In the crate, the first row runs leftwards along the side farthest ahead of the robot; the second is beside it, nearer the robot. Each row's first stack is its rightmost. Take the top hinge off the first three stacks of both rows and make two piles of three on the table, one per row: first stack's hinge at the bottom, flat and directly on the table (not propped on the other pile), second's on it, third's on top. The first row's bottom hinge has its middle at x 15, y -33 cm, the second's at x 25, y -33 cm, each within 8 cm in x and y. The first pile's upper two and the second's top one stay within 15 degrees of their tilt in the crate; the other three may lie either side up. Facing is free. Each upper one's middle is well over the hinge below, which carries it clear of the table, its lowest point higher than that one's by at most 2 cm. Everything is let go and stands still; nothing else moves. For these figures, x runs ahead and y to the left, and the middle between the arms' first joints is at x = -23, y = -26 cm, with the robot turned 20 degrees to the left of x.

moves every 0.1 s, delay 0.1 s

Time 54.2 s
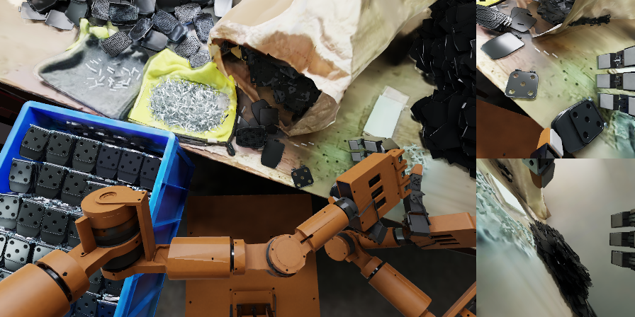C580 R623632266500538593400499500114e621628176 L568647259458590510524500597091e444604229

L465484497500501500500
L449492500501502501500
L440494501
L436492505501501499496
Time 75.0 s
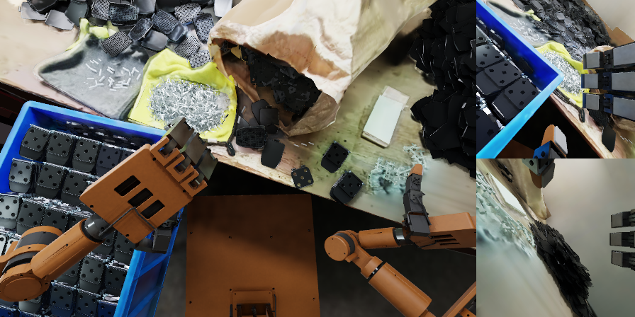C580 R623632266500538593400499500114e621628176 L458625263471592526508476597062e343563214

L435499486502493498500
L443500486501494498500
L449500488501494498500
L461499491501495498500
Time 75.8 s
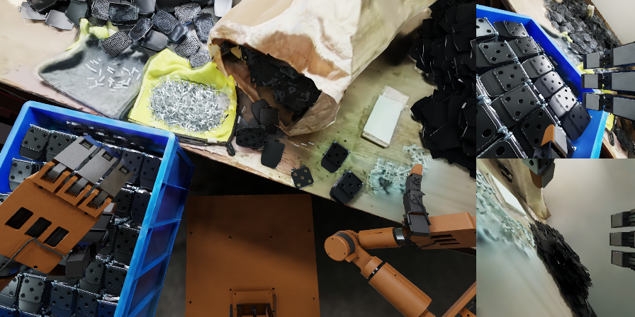C580 R623632266500538593400499500114e621628176 L426624255473593523494474596062e333543190

hold
L494508502
L489516504499500501500
L487521505
L488522504
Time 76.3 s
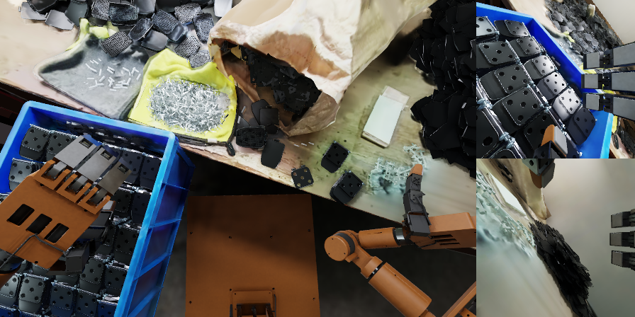C580 R623632266500538593400499500114e621628176 L423629256473593523494474596062e334544192

L493519502
L498515501499500500500
L500511500
L500510500
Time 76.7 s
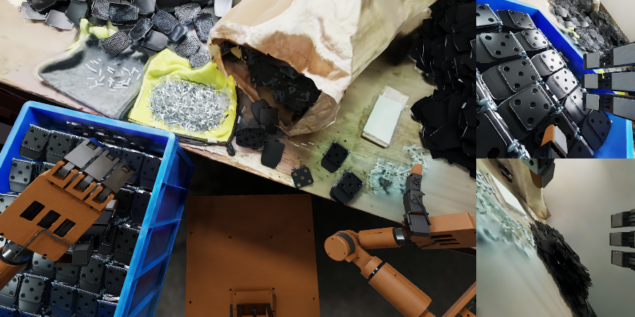C580 R623632266500538593400499500114e621628176 L421636256473594522494476597062e334548196

L500505502
L501501503
L502498509
L503497514
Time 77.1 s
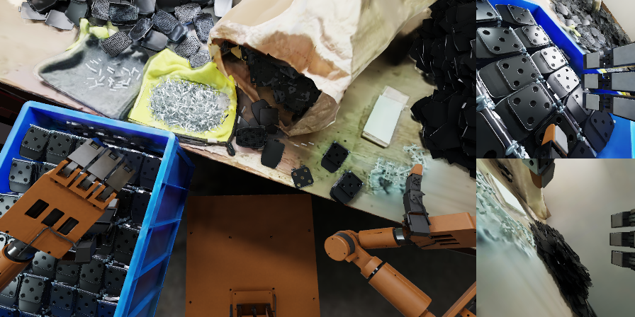C580 R623632266500538593400499500114e621628176 L422637258474594521494476597062e335549197

L504495519
L504495520
L504496521
L505498520
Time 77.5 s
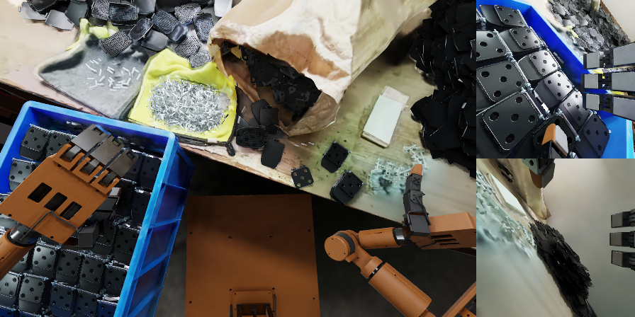C580 R623632266500538593400499500114e621628176 L423635266474594522494476597062e335549199

L504499517
L502500514
L501494508
L500488502
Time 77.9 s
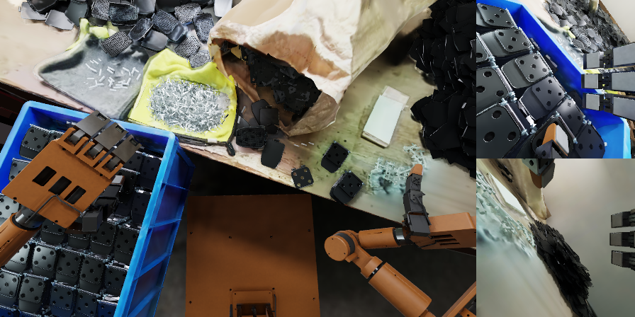C580 R623632266500538593400499500114e621628176 L424634272473594522494476597062e335549200

L494493486498498502514e495493479
L490501471497496504514e495492475
L488505464496495505517
L489504465495495505514
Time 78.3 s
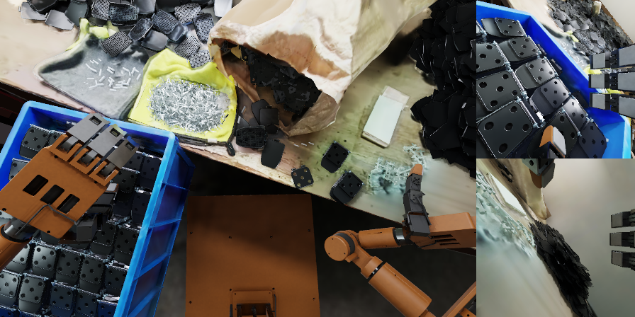C580 R623632266500538593400499500114e621628176 L421633262467593518491478597086e334547193

L494502481497497502500
L498501495
hold
hold
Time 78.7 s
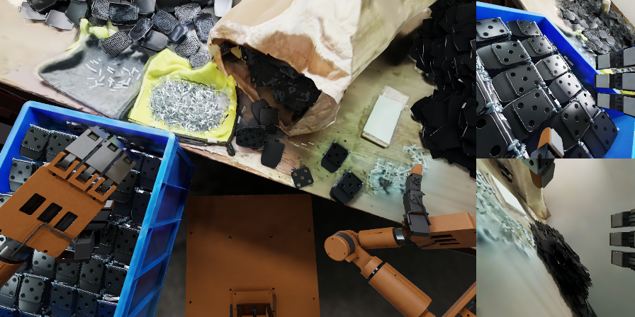C580 R623632266500538593400499500114e621628176 L420633257465593514489481597089e334545190

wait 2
L499505498
L499509495499500501500
L500510496
L500508499
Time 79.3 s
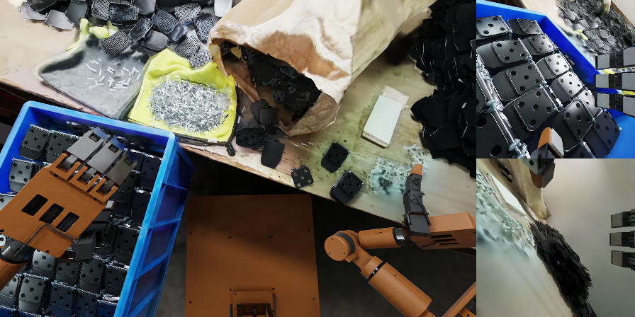C580 R623632266500538593400499500114e621628176 L420636256465592514489481598089e334546191

L500506500
L500504500
L500503499
L500503499
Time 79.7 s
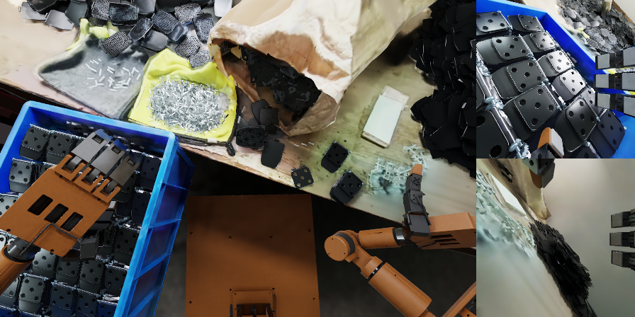C580 R623632266500538593400499500114e621628176 L420637257465592515489480597089e334547193

hold
hold
hold
hold
L500500500500500500478
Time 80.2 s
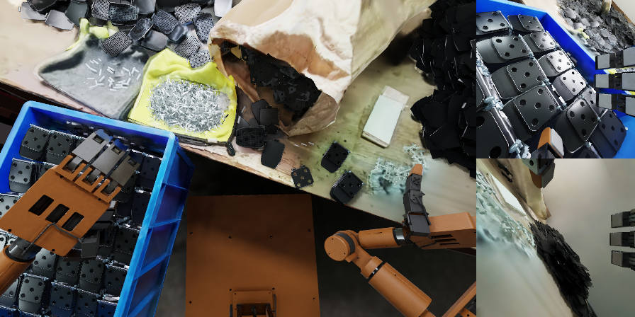C580 R623632266500538593400499500114e621628176 L419638257464592515489480597089e334548193

L500500500500500500478
hold
hold
hold
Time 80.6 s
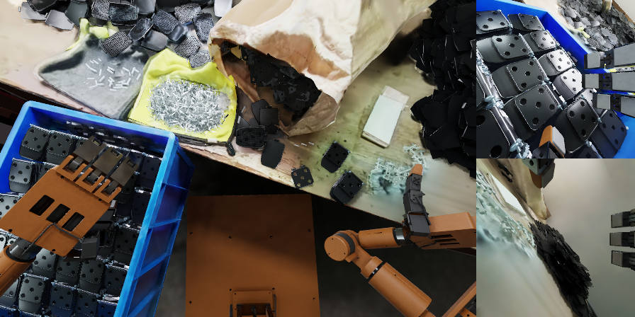C580 R623632266500538593400499500114e621628176 L420638257464592514489481597067e334548193

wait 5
L500498500
L500496500
L501492504
L502489508499499499500
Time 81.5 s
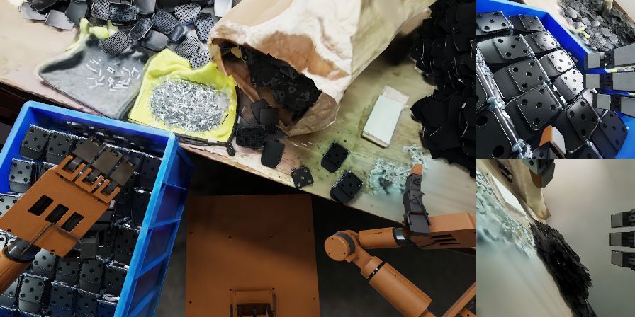C580 R623632266500538593400499500114e621628176 L419637257464592514489481598067e334547193

L505491518499497499500
L508495528499496500500
L509497528498496500500
L508498525498497499500
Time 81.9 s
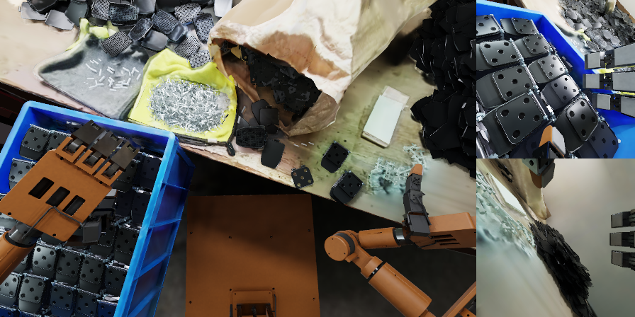C580 R623632266500538593400499500114e621628176 L422634266464593510484483597067e334548195

L506503516
L503507508
L501506503500499500520
L500502501500499500520
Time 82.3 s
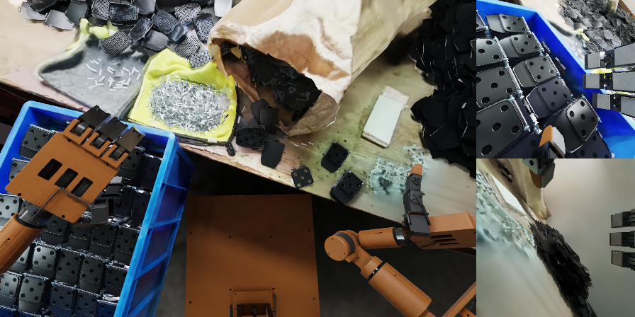C580 R623632266500538593400499500114e621628176 L423635271465593509483484597073e335551198

L500500500500500500505
hold
hold
hold
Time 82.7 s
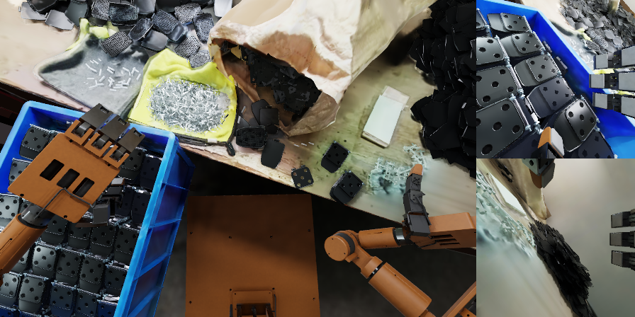C580 R623632266500538593400499500114e621628176 L423636271464593509482484597084e335552199

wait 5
L501501500498500504500
L501502500497500507500
L501503500496500507500
L501503499496501506500
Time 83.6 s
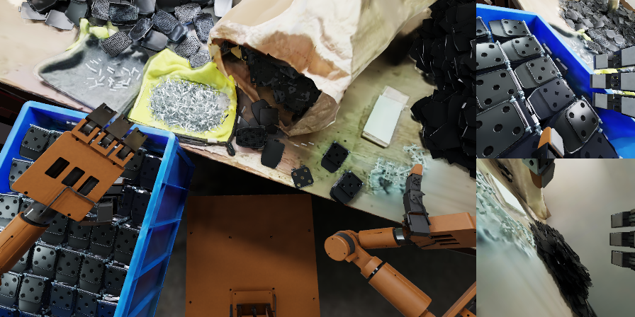C580 R623632266500538593400499500114e621628176 L423636271457590507484485598084e335552199

L501503498497501503495
L501502500499500502494
hold
hold
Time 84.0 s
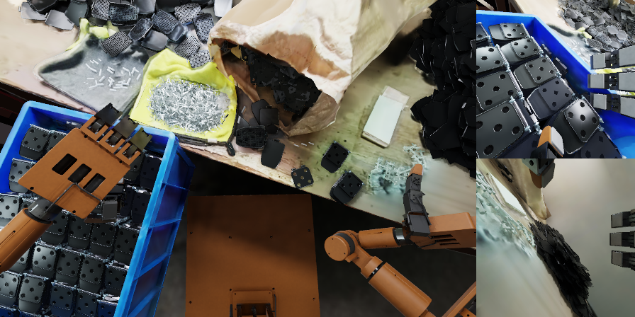C580 R623632266500538593400499500114e621628176 L424636271454589505485487598078e336552200

hold
hold
L499501499500500500489
L499501499500500500489
L499499499
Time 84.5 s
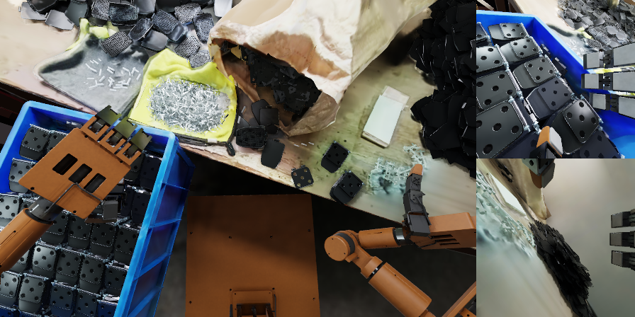C580 R623632266500538593400499500114e621628176 L424636271454589505485487598068e336552200

L499499500
hold
hold
hold
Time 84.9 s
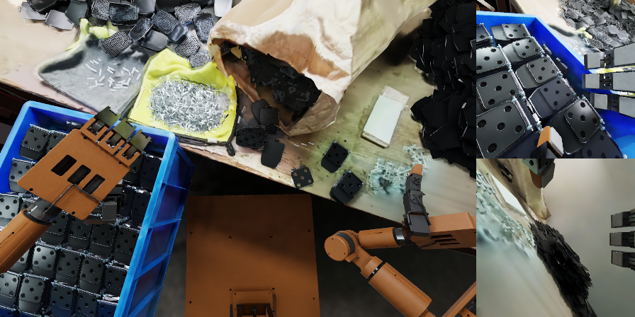C580 R623632266500538593400499500114e621628176 L424636270454589504485487598067e335551199

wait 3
L500498500
L500496500
L500491500
L500487500
L500477500503501496500
L500469500506503492500
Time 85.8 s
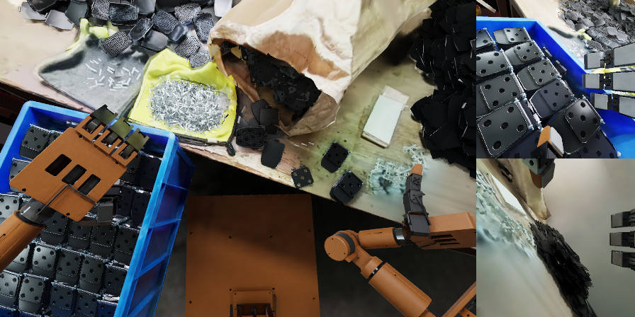C580 R623632266500538593400499500114e621628176 L424631270457590504485488598067e335548195

L498468502507503492500
L498471502507503493500
L498484501505502497500
L498495501
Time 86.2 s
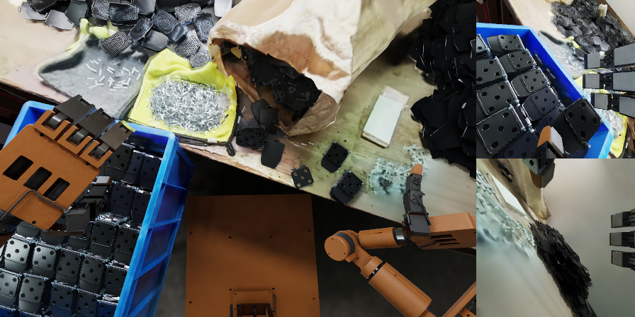C580 R623632266500538593400499500114e621628176 L424619271466593515487480597067e334543189

hold
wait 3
L515501501499503500500
L529501501499505501500
L544500501499508501500
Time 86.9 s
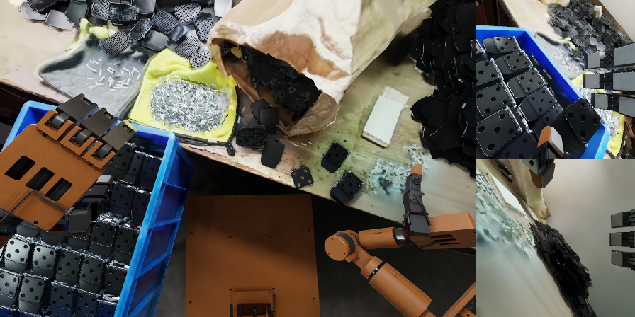C580 R623632266500538593400499500114e621628176 L429620271465592516491480598067e335545194

L553501501498510502500
L562502501498512502500
L567502501498513502500
L569503498498512502500
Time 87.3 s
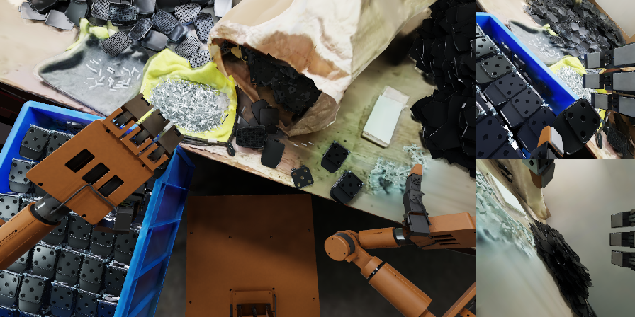C580 R623632266500538593400499500114e621628176 L454620273464591520508481598067e342555215

L569506495497510502500e539540550
L569509491496508502500e548540549
L569511488495507501500
L568512486496505501500
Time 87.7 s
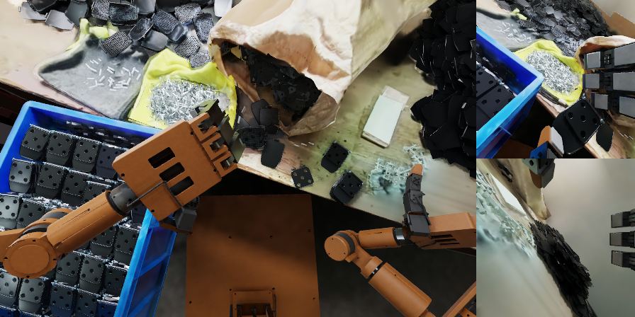C580 R623632266500538593400499500114e621628176 L482623271464591522521485597067e361568236

L566514484497503502500
L565515481496502502500
L565516480496501502500
L564516479497500502500e573531508
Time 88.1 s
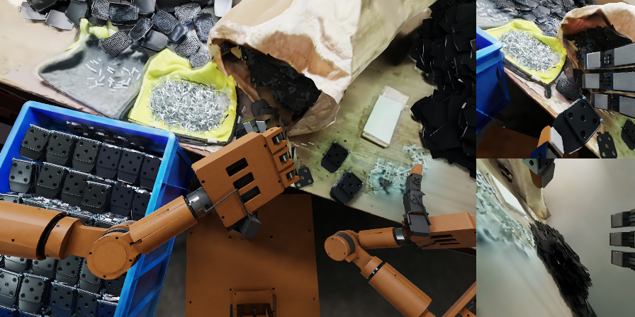C580 R623632266500538593400499500114e621628176 L509629266461590519524490597067e389579250

L564516479497500502500e571529499
L565517481496501502500
L565516484497501502500
L564515498498499502500
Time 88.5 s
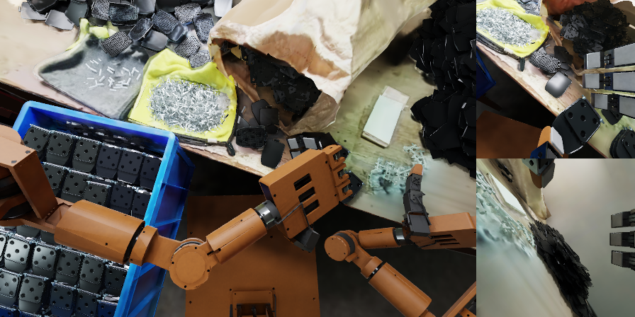C580 R623632266500538593400499500114e621628176 L535637259458589516524494597067e418588250

L564515509498499501500
L553512525499498501500e544509482
L544509537e535506483
L531512536
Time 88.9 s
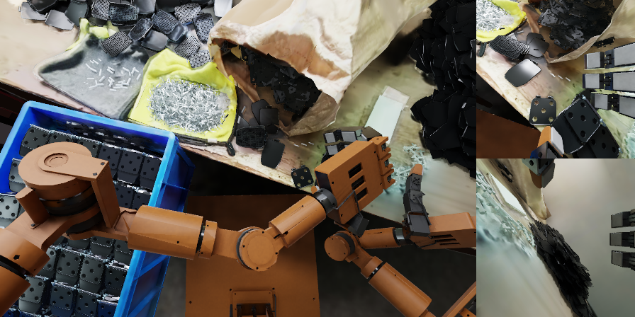C580 R623632266500538593400499500114e621628176 L558643270456589513522496597067e437591245

L519515534499499500500
L510516522
L504516513e504513488
L501511505e500513489
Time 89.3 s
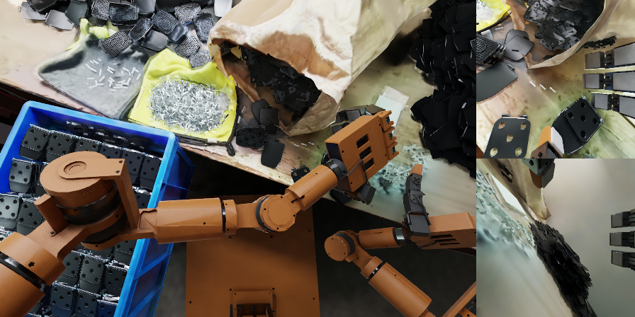C580 R623632266500538593400499500114e621628176 L563649281456589513521496598067e443592241

L500507500
L500503499500500499525
L500502499500500500525
L500501500500500500508
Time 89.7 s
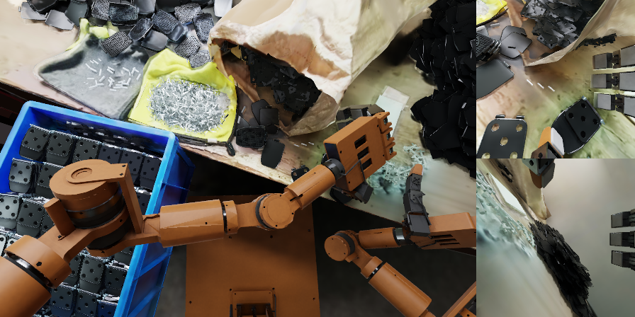C580 R623632266500538593400499500114e621628176 L563650281456589514521496598086e444595239

hold
hold
hold
hold
